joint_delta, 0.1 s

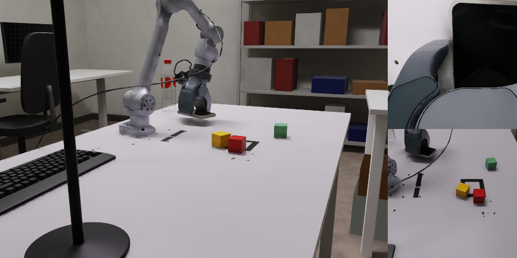R joints 64 112 -71 70 0 1, 101 202 40, -17 -34 -93, 42 82 -38, 74. Camera 650 -1053 304, -38 89 -23, 92 39 -1

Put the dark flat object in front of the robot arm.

R377550426523481451460
